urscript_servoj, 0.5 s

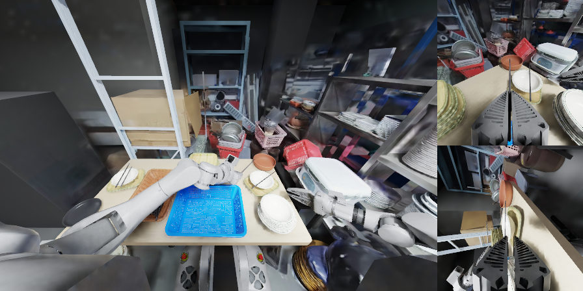R joints -87 -59 2 -63 109 -57 35, 317 -374 94, 69 63 -35, -27 -23 -94, 15. L joints 49 30 44 -120 -55 57 26, 395 -100 149, 59 -52 -62, -65 -76 0, 5. Base. Camera -114 24 683, 84 0 -55, 0 -100 0
servoj([-1.5228, -1.0351, 0.0410, -1.1006, 1.9070, -0.9956, 0.6053]) # right
rq_move(224) # right
servoj([0.8517, 0.5150, 0.7747, -2.0988, -0.9685, 0.9899, 0.4572]) # left
rq_move(244) # left
set_base([0.000, 0.000, 0.0000])

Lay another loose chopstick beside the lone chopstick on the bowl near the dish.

rq_move(220) # right
servoj([0.6951, 0.4027, 0.8921, -1.9038, -0.8986, 0.9622, 0.3195]) # left
rq_move(255) # left
set_base([0.000, 0.000, -0.0006])
